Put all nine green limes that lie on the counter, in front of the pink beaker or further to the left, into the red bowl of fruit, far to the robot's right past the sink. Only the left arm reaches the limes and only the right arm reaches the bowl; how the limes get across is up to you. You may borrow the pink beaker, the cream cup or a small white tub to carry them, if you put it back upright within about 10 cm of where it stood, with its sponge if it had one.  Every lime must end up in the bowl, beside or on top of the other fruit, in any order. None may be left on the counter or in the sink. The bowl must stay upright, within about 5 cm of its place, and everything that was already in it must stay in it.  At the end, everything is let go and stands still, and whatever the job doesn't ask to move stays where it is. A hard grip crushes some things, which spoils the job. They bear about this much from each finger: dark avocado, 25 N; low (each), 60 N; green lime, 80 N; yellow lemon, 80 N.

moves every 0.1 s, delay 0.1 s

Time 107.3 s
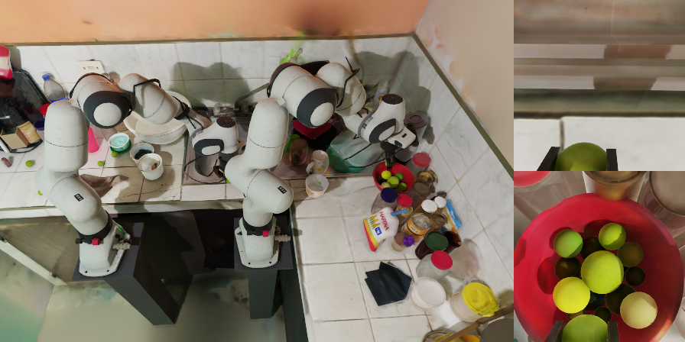C551 R639756461529596497487501401031e526633423 L465788465499600500600501505033e382644432

R552525501498500494490 L508522501
R550525501498500494490 L509519502
R547529502498500494490 L509515502
R544532503499499495490 L510513503
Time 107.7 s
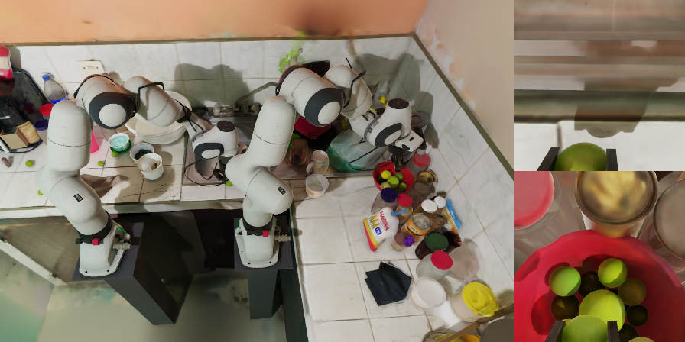C551 R649761460533594495486500401031e533638428 L464792465499600499600501505033e384646434

R537538503499499495490 L510511503
R530542504499499495490 L510510503
R523541504499499495490 L510509503
R518538505499500496490 L510509503
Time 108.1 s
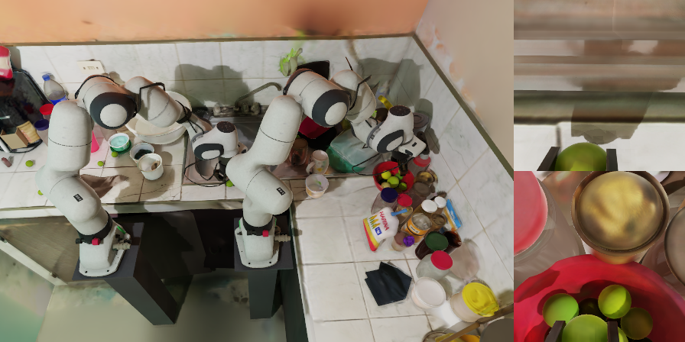C551 R655769459536593495487500401031e538643432 L464792465499600499600501505033e384647434

R516531505 L509509502
R515524505 L507507502
R515518505 L504504501
R514515505 L502501501
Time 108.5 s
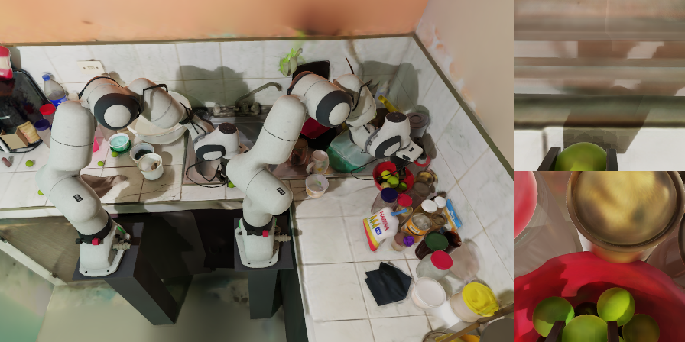C551 R655774459537593494488499401031e541646435 L467795465500600499600500505033e386649435

R513513505501501498514 L500498501500500500536
R513513504501501498514 L499497500501500500536
R513513504501500498514 L498497500501500501536
R513512504501500498509 L498497499500500501528
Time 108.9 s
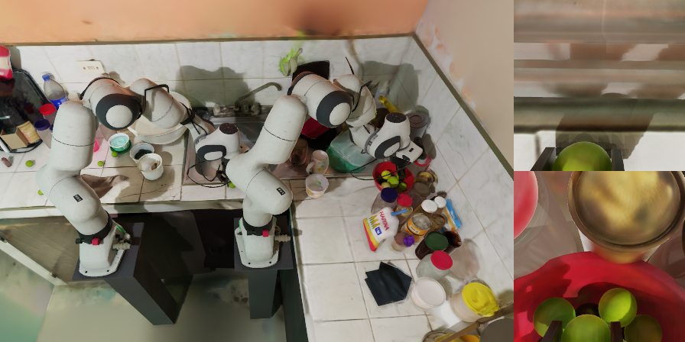C551 R655774460537593494487499401045e541647435 L467795465500600499600500505052e386649436

R513512503 L497497499500500500516
R511512502 L497497500
R508510502 L497497500
R505506502 L497497500
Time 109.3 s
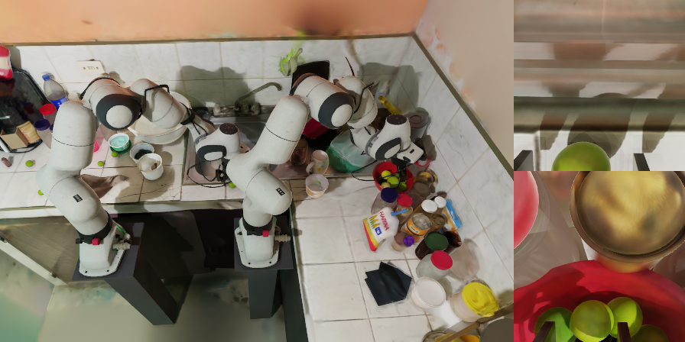C551 R658777460538592495487500401045e543648436 L467795465500600500600500505068e386649436

R502502502 L497498499
R499498501 L497498499
R498496500 L497499498
R497497499 L496499498
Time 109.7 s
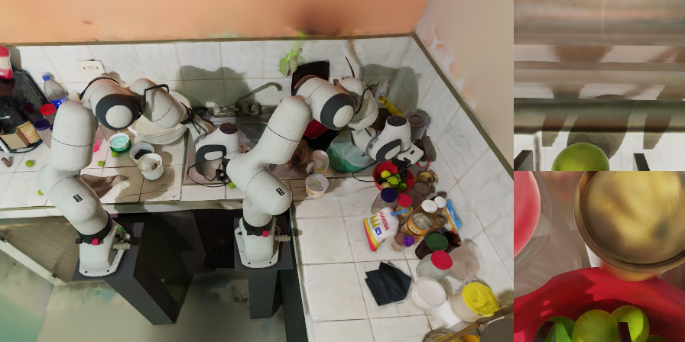C551 R659778461539592495488500401045e544650437 L468794466500600500600500505068e386649435

R497497499 L497500498
R496485499 L497488499
R496473499 L498476499
R489469499 L489466501
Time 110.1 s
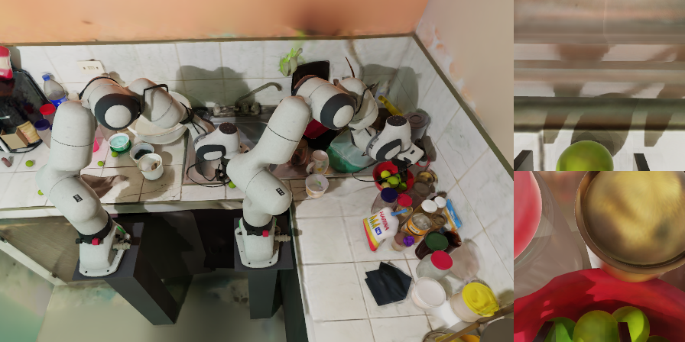C551 R660777461539592495488500401045e544649436 L467793466500600501600500505068e385647434

R480470497 L480459501
R472474495 L472458501
R464482494498500503500 L464461502
R460488493497500504500 L461465502
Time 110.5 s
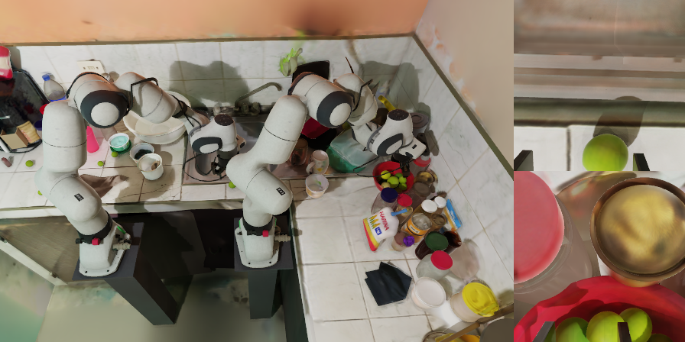C551 R658770463540592497488502401045e540646435 L461781468500600501600500506068e378641429

R459491493497501504500 L460468501498502500500
R466493492497501503500 L470476498498502500500
R467493491497501503500 L471476498498502499500
R467494491497500503500 L471475499498502499500
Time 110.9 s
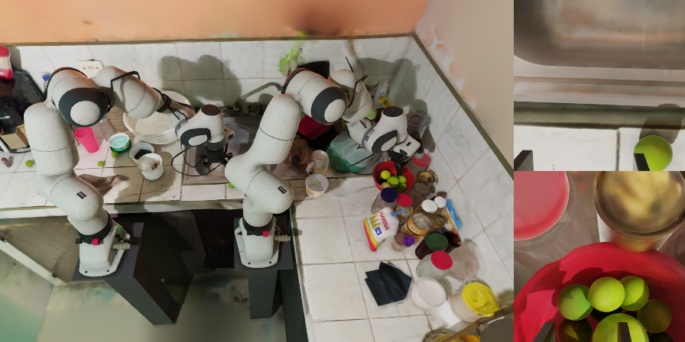C551 R651769464538593496488501401045e536642434 L449773470499600502600501507068e370634423

R465494490497499503500 L467473501497502499500
R469493491497500503500 L473477501498502499500
R466493491496499503500 L472475502498502499500
R464493492496498504500 L471474501498502498500
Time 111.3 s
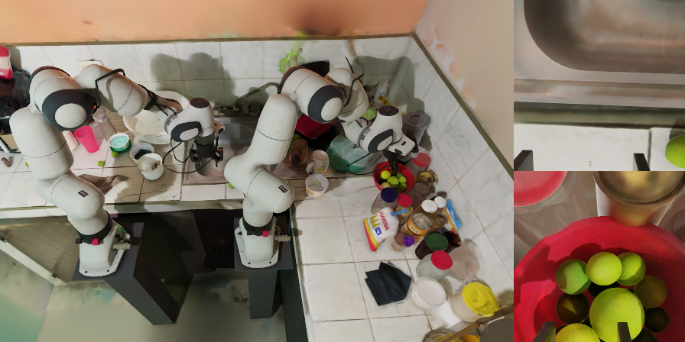C551 R645768464536593496489499401045e533640433 L440767472498600501600502507068e364629415

R461494493496497504500 L467472502498503498500
R466494492496498504500 L473476502499503498500
R459494492496496504500 L471476503
R453495493495494505500 L469476504
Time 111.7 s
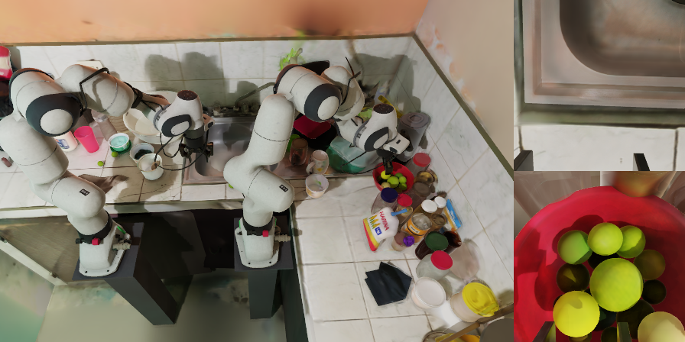C551 R638768464533594495493497400045e529637431 L430760473498600501600502506068e358626407

R452495493495494506500 L471478504
R446494494494493507500 L467479506499502498483
R444493494494491507500 L464481506499502498483
R450493493495492506500 L470484505499502498484
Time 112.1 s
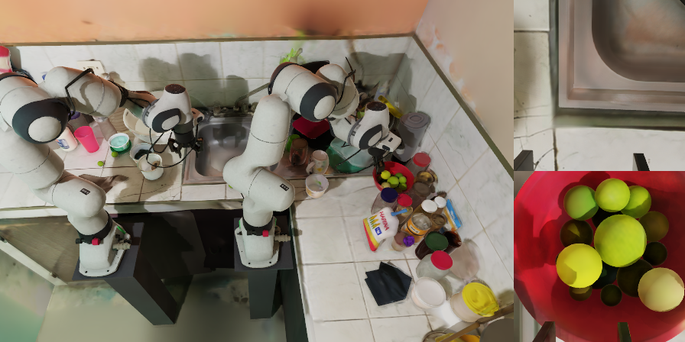C551 R626769466528596493501492400045e525634429 L419755476498600501600502506054e354625399

R448494493495491507500 L467488505499502498500
R446494493494489508500 L465490506499502497500
R452494493494489507500 L470493505498502497500
R449494495495487507521 L467496506498502497500
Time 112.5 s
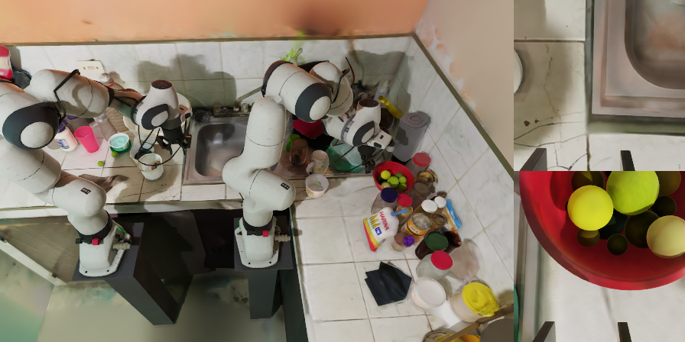C551 R614769467521597491510489401045e521631425 L407753478498600501600502507052e350624394

R447494496495486508521 L465498506499502497500
R452495494495487507521 L471499506499502497500
R450494495495486507508 L469502507499502497500
R447494495495485507500 L468505508500503497500
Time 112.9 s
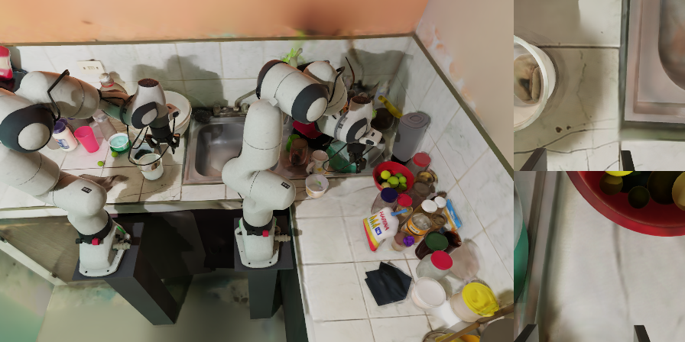C551 R602769469515598490522487403066e517629422 L395753479497600499600503507052e348624391

R453494494496486507500 L473505509500503497500
R451494494496485507500 L470507511501503497500
R449494494496484507500 L467508512501503497500
R453494494496486507500 L471506512501503498500
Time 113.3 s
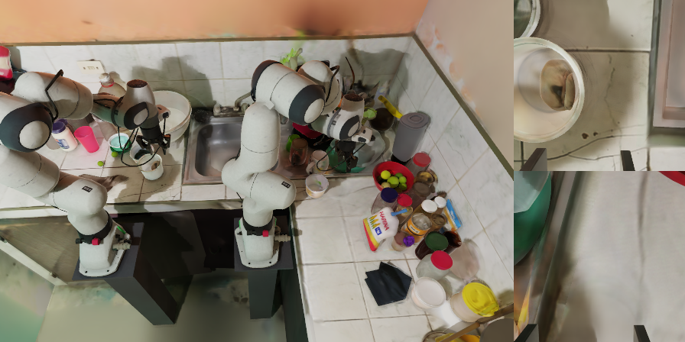C551 R590770470510599488536485408066e514628418 L385757481498600498600502507052e346624390

R450494495497486507500 L467507513502503498500
R448494496497485508500 L464508514502503499500
R453495495498486507500 L468507513502503499500
R450495496498486507500 L464508514502503500500
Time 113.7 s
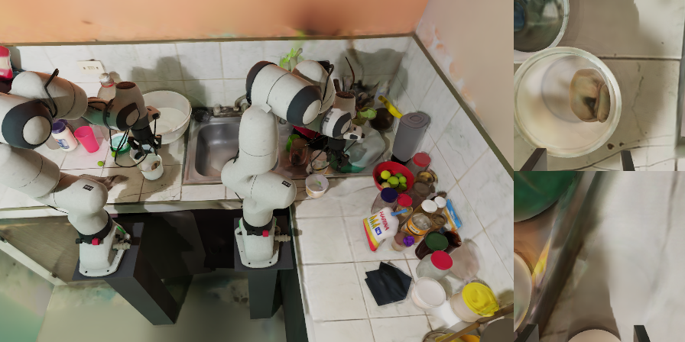C551 R578770471505599486549485414066e511627416 L375760482500600498600500508052e345624391

R447495496499485508500 L461509516502504500500
R451495496499487508500 L465508516502504500500
R449495496500486507500 L463511516502504500500
R447495495500485507500 L460513517501504501500
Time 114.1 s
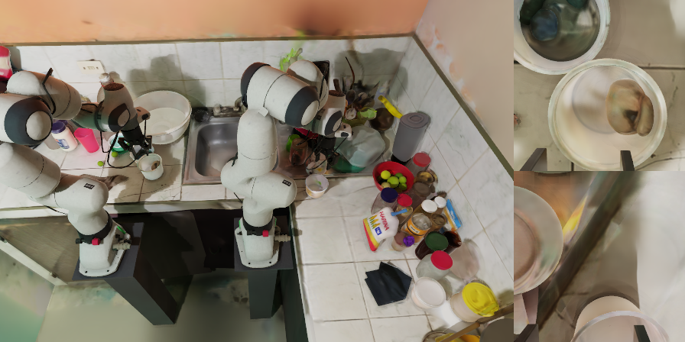C551 R567770473501599485562487422066e508626413 L364762484501600499600499508052e344624392

R452495494500487506500 L465513516501504501500
R449495494500486506500 L462515518501504501500
R447494494500485505500 L460517519501504501500
R452494494500487505500 L464515518500504501500
